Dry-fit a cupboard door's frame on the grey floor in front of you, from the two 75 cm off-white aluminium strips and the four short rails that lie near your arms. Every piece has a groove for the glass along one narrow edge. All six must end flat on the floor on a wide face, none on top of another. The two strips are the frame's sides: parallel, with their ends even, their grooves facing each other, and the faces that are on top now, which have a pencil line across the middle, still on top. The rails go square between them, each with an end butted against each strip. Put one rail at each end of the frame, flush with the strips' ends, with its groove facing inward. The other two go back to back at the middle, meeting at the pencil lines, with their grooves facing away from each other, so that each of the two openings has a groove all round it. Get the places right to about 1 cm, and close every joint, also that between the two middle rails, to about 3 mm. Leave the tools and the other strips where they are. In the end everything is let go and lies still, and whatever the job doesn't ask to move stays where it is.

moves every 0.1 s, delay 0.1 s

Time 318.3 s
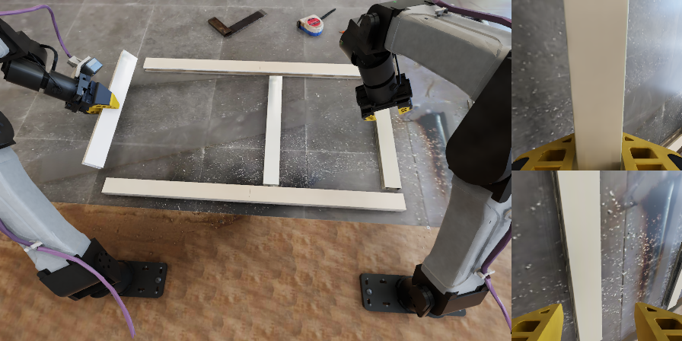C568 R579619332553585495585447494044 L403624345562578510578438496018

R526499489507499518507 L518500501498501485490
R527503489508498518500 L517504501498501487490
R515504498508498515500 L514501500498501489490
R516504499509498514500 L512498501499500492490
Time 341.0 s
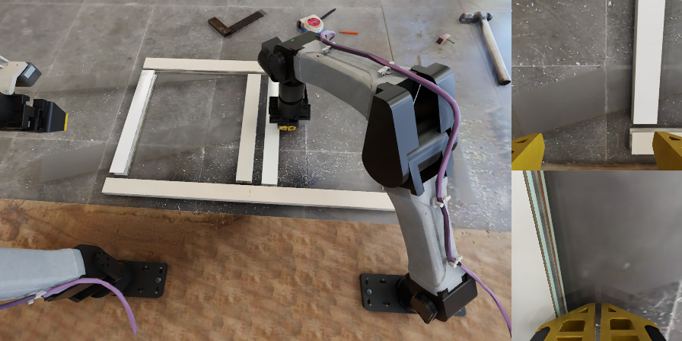C568 R518640338504600501600496493000 L385602317501596530600500495069

R498491498498499504500
R500491499499499503500
R500491499
R500492499
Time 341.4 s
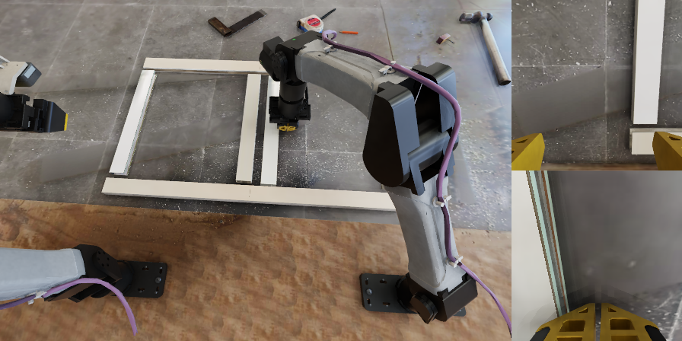C568 R517640337501600500600499494000 L385602317501596530600500495069

R500492499
R501492499
R501491499
R501491499
R501492499
R501491499
R501492499
R501491499
R501492499
R501491499
R501491499
R501492499
R501492499
R501492499
R501492499
R501491499
R501492499
R501492500
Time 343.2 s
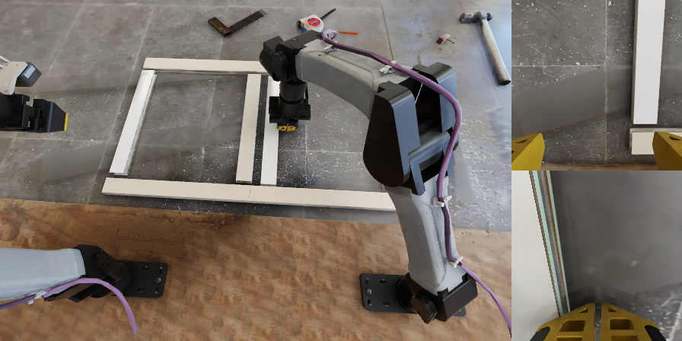C568 R517640337500600499600500494000 L385602317501596530600500495069

R502493499
R502494499
R502494500
R502494500500500500517
R502494500500500500517
R502494499500500500513
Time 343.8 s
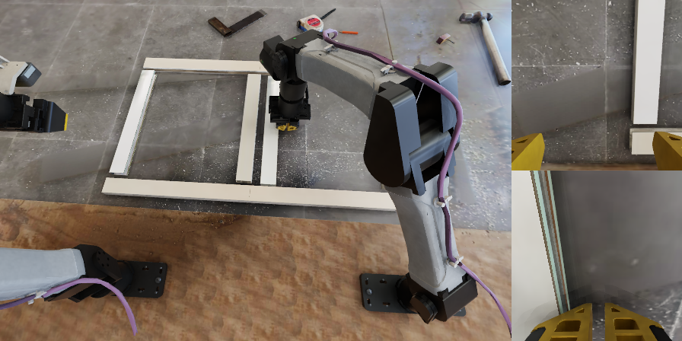C568 R517640337500600499600500494010 L385602317501596530600500495069

R501494499
R501494499
R501494499
R501494499500501499516
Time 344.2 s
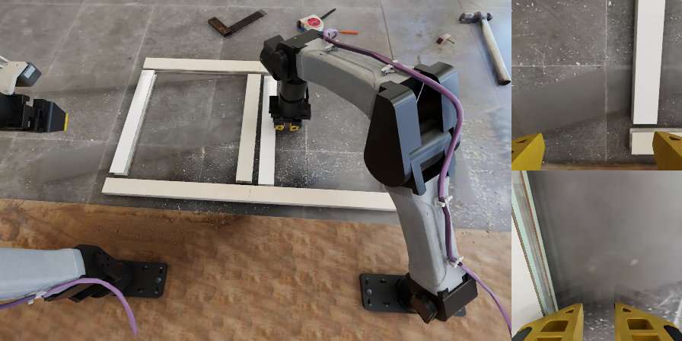C568 R517640337499600499600501494016 L385602317501596530600500495069

R501494499500500499516
R501494500500500499508
R501494500
R501494501
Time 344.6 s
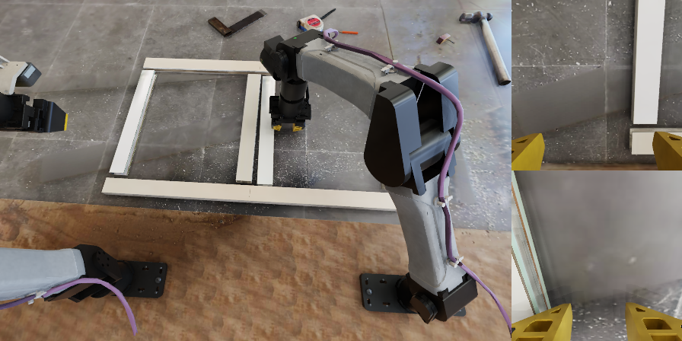C568 R517640337500600499600500494032 L385602317501596530600500495069

R500494501
R500494501501500500514
R500494501501501500514
R500494501501500500508
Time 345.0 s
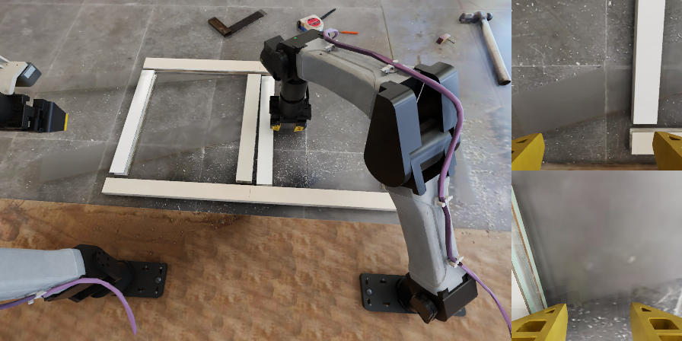C568 R517639337500600499600500494045 L385602317501596530600500495069

R500494501
R500494501
R500494501
R500494501501501500512
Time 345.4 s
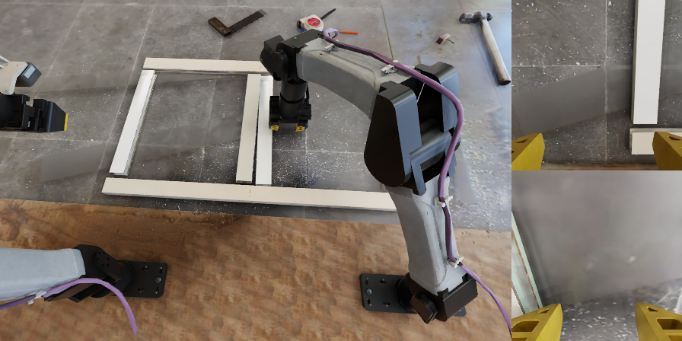C568 R517639337500600499600500494045 L385602317501596530600500495069

R500494501501500500512
R500495501501500500506
R500495501
R500495501
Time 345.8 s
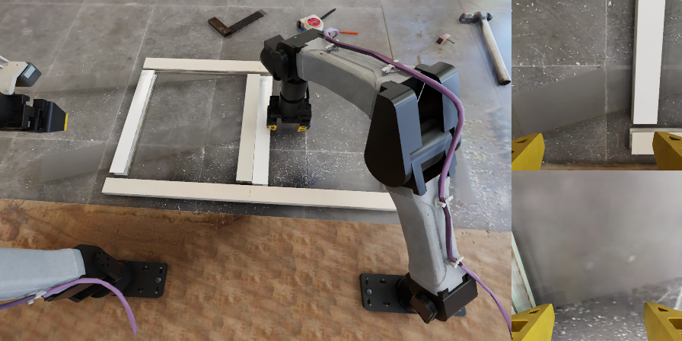C568 R517639337500600499600500494057 L385602317501596530600500495069

R500495501
R500495501501500500510
R500495501501500500510
R500495501501500500506
R500496501
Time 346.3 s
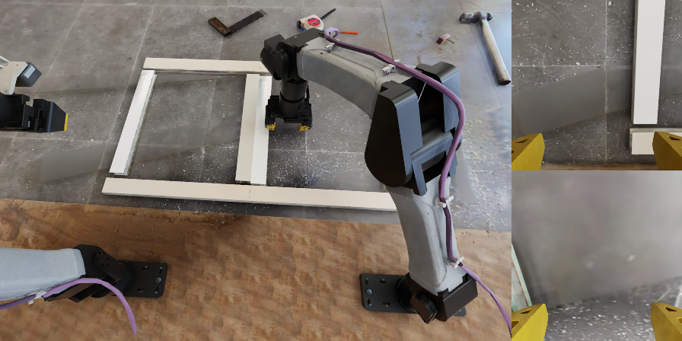C568 R517639337500600499600500494066 L385602317501596530600500495069

R500496501
R501496501
R500497501501500500508
R500498500500500500508
hold
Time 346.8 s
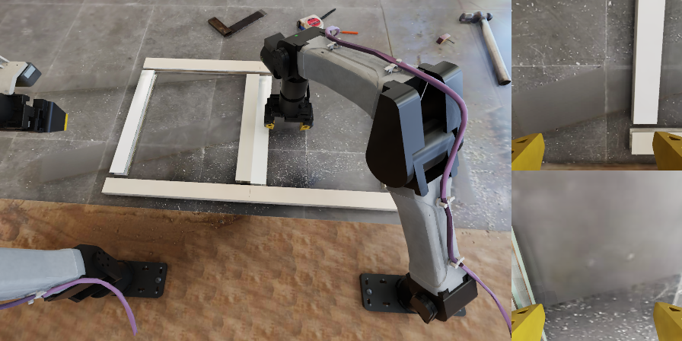C568 R517638337499600500600501494074 L385602317501596530600500495069

hold
hold
hold
hold
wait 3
